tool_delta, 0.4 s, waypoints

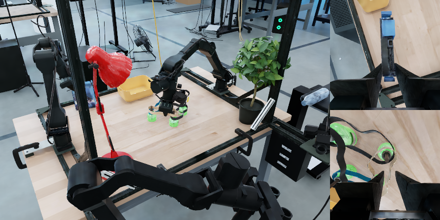R -2 711 1105, -13 99 3, -14 1 -99, 25. L -479 655 1258, 33 94 9, 28 0 -96, 26. Camera 784, 0 53 85, 100 1 0

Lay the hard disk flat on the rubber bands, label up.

R499500496500500500501 L503499495501500500474
